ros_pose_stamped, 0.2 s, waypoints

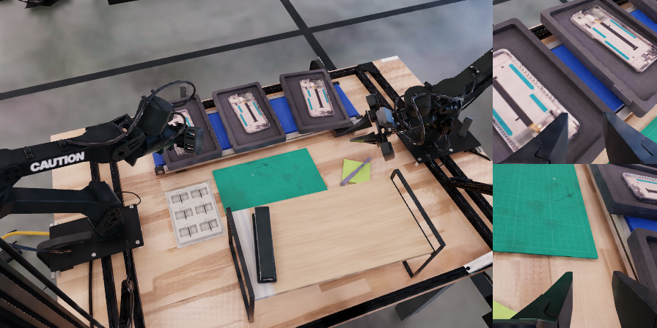R 37 -217 100, 28 85 -45, 94 -15 30, 23. L 141 223 168, 57 -59 -57, -65 -75 14, 19. Camera -526 279 894, 57 -19 -80, -32 -95 0
right_pose: {position: {x: 0.0374, y: -0.2169, z: 0.1001}, orientation: {x: -0.597, y: -0.608, z: -0.470, w: 0.230}}
right_gripper: {position: 0.0228}
left_pose: {position: {x: 0.1410, y: 0.2226, z: 0.1679}, orientation: {x: 0.842, y: -0.279, z: 0.408, w: 0.217}}
left_gripper: {position: 0.0194}

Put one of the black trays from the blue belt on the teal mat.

right_pose: {position: {x: 0.0374, y: -0.2169, z: 0.1001}, orientation: {x: -0.596, y: -0.607, z: -0.471, w: 0.231}}
right_gripper: {position: 0.0222}
left_pose: {position: {x: 0.1851, y: 0.2405, z: 0.1504}, orientation: {x: 0.904, y: -0.170, z: 0.369, w: 0.134}}
left_gripper: {position: 0.0187}
